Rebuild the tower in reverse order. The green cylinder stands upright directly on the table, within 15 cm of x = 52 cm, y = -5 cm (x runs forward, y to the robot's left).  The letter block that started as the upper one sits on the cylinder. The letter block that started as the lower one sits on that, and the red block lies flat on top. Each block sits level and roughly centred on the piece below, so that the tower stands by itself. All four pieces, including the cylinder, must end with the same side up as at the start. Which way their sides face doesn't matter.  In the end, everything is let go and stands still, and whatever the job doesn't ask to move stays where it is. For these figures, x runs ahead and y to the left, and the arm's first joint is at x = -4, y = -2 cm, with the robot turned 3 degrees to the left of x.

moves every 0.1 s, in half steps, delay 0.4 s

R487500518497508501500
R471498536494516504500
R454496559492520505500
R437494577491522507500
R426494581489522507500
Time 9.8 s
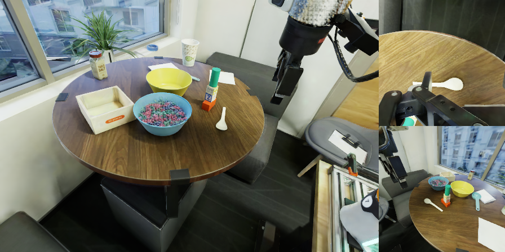C541 R560555350506599514469516406088e668479297

R419496583489522507500
R417496582489522507500
R415494583489522507500
R432494560492516505500
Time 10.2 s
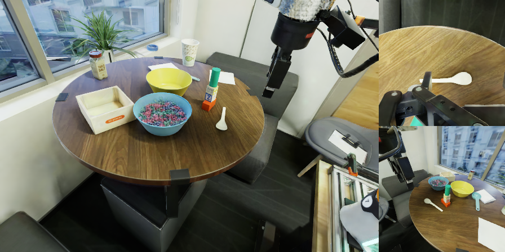C541 R557555357506599512462513408088e663478300

R433494562492516505500
R433494564492518505500
R428492571489520507500
R441492559492516505500
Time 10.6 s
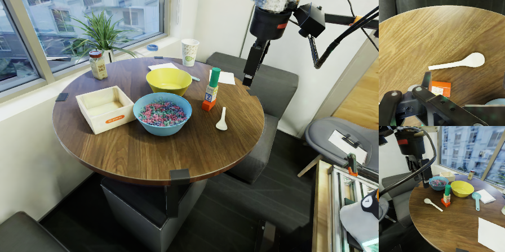C541 R548556368504600508454509412088e652478307

R445496556490516503500
R450496547490516503500
R454496542490516503500
R460494538490516503500
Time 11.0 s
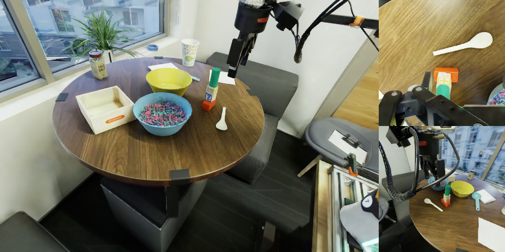C541 R541556377502600506449506414088e643479314

R466494532490514503500
R470496527493512502500
R475496520494508500500
R478498517494506500500
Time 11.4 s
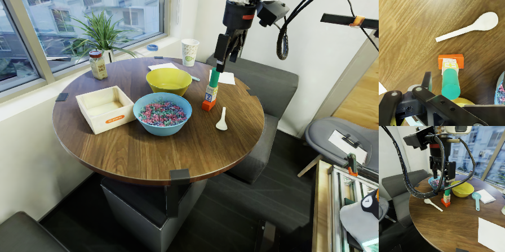C541 R535557385501600503444503417088e636481319

R481498516494506500500
R483498517496506500500
R484498515496504500500
R488496510496504500500
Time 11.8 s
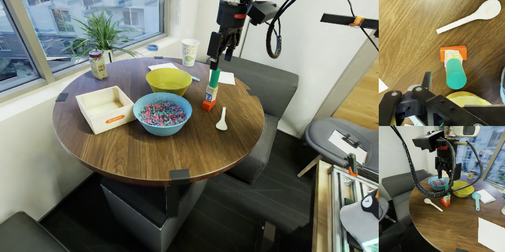C541 R531558389500600502441502419088e632483322

R489494507496504500500
R492492505496504500500
R494490504496504500500
R495490502496504500500
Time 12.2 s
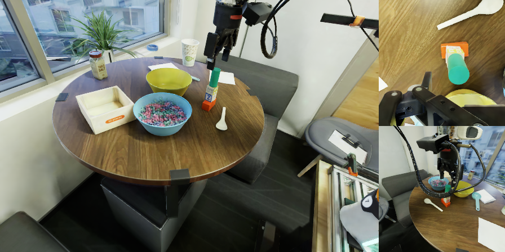C541 R530559390500600502441502419088e630484324

R497490503496504500500
R497490501496504500500
R497492501
R496494500
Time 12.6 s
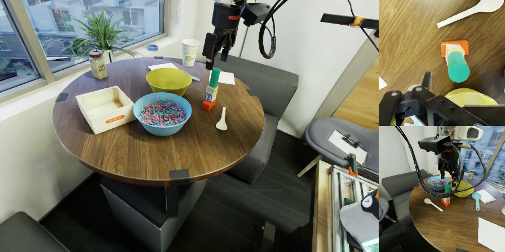C541 R529559391500600502441502420088e629484324

R496496500
R496496500
R496496500
R498496499
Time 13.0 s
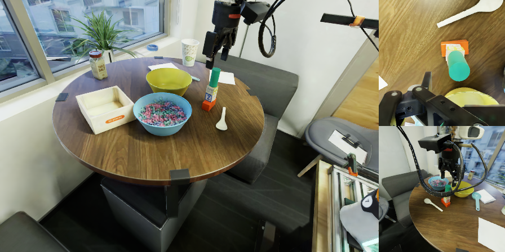C541 R529559391500600501440501420088e629484325

R497496501
hold
hold
hold
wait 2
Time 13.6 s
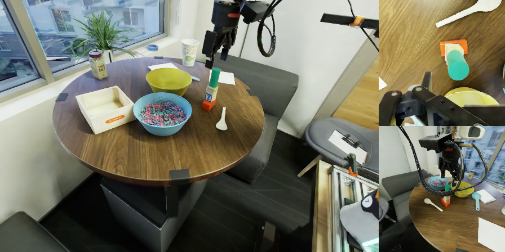C541 R529558391500600500440500420088e629484325

R505506504500500500469
R509516510500500500469
R509528510500500500472
R508534507500500500482
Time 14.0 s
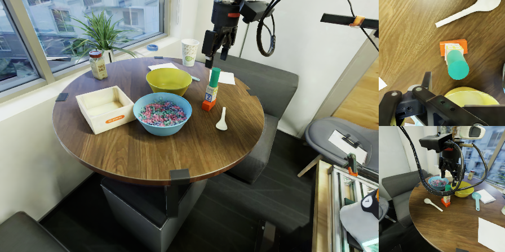C541 R528558391500600500439500420088e629484325

R505536504500498500492
R502534501
R501530503
R501522503502498505500
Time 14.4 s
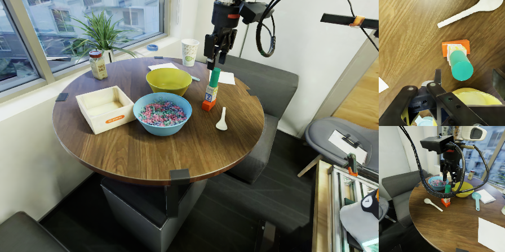C541 R529560392501600499439500421061e628485326

R502522501502498505500
R502522501504498506500
R503522499504496506500
R503518499503496503500
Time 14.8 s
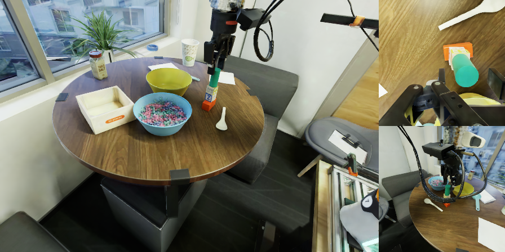C541 R530564393502600498438500421057e627485327

R503514499
R503508499503496503500
R503508499503496503500
R503508499503496503500
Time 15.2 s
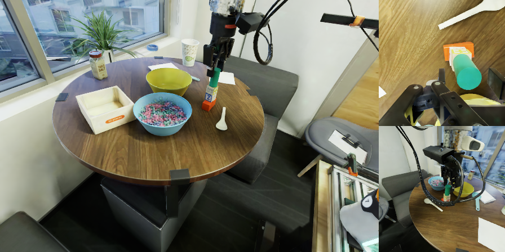C541 R529566393502600498438500421057e627485327

R503508499503496503500
R503508499503496503500
R503506499
R505502498
R505498498
R505494498
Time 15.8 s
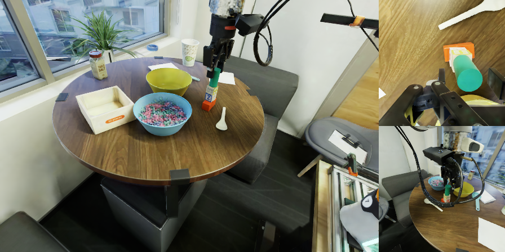C541 R529567393502600499438500421057e627485327

R505494498
R505494498
R505494498
R505494498
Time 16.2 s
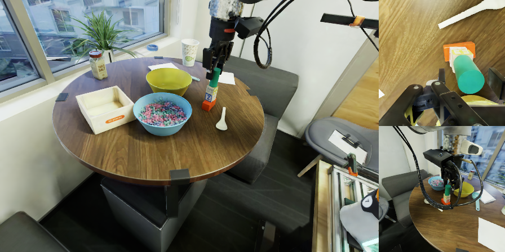C541 R529568393501600499438500421057e627485327

R505494498
R505496498
R505496498
hold
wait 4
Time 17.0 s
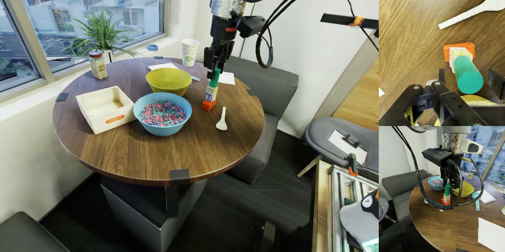C541 R530567393501600499439500421057e628485326

R499502502500500500460
R499502502500500500460
R499502502500500500460
R499500502500500500460
R499500502500500500466
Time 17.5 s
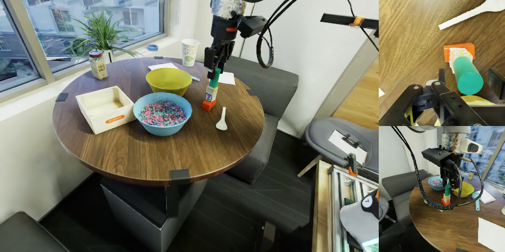C541 R530567393500600499439500420056e628485326

R499500502500500500472
R499488502500500500472
R499476502500500500472
R518464505
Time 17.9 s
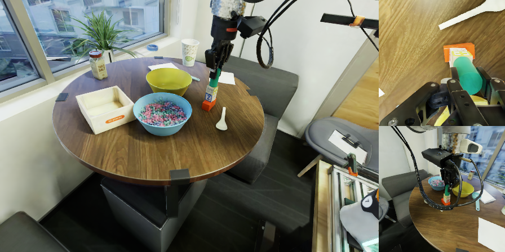C541 R530567393500600499440500420028e628485326

R536456507
R564472512
R586492511
R593508508
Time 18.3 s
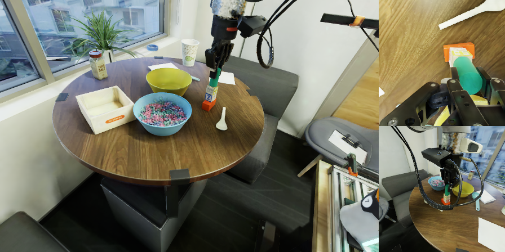C541 R530566393500600500440500420028e629484326

R592528505
R586542505
R576548503
R568562502
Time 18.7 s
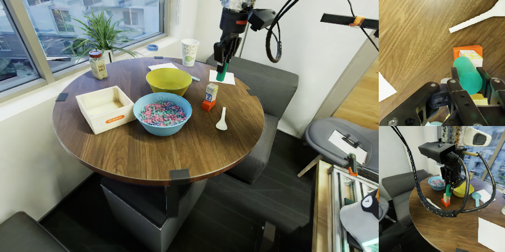C541 R539563396500600500440500420028e634482323

R558566500
R549566500
R535548498
R524540498
